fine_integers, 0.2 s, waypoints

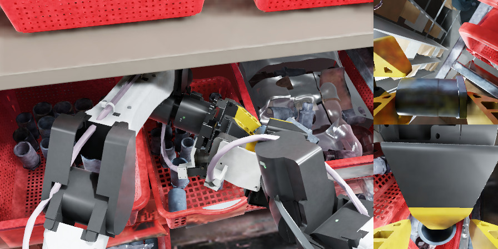R 332 -146 199, 91 -10 -40, 35 -31 88, 53. L 364 -142 183, -48 -86 -17, 79 -34 -51, 57. Camera -76 50 738, 66 -12 -74, -17 -98 0
33158,-14596,19907,17923,12053,10869,5320,36449,-14171,18284,15059,15640,-17739,5670

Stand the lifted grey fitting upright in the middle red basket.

33582,-14521,19677,18001,12236,10948,5426,36451,-14172,18291,15060,15637,-17737,4268
